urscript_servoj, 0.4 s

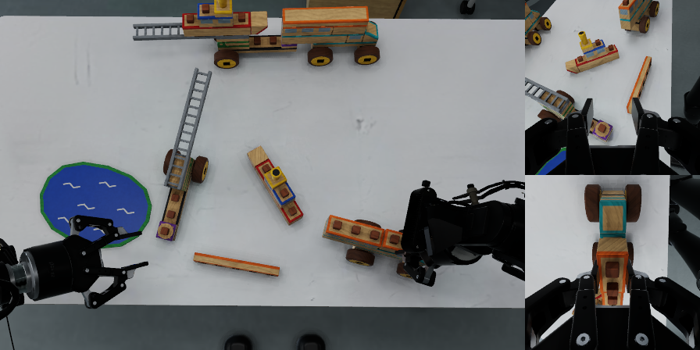R joints 100 -56 -34 111 -111 32 21, 282 -218 126, 8 25 -97, -96 27 -1, 32. L joints -80 80 32 -107 -53 -24 29, 268 218 175, 28 -77 -58, -96 -21 -18, 45. Camera 166 21 1005, 26 0 -97, -1 -100 0
servoj([1.7428, -0.9721, -0.5926, 1.9445, -1.9410, 0.5667, 0.3622]) # right
rq_move(163) # right
servoj([-1.4011, 1.3946, 0.5583, -1.8743, -0.9312, -0.4220, 0.5012]) # left
rq_move(125) # left

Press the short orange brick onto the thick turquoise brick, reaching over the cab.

servoj([1.7413, -0.9773, -0.5968, 1.9428, -1.9506, 0.5625, 0.3706]) # right
rq_move(254) # right
rq_move(121) # left
